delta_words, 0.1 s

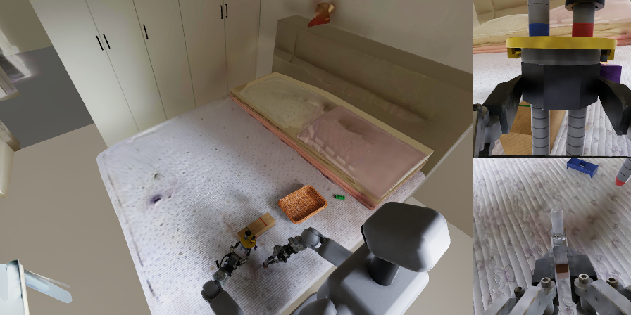R 170 1414 526, -72 66 -20, -28 -2 96, 13. L 53 1329 595, 60 -2 80, 80 14 -59, 64. Camera 1495, 0 73 69, 100 0 0

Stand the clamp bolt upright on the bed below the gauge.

R left 15 down 10 near 13 tipnear 2 cw 1 tipleft 1 close 13 L right 0 close 20
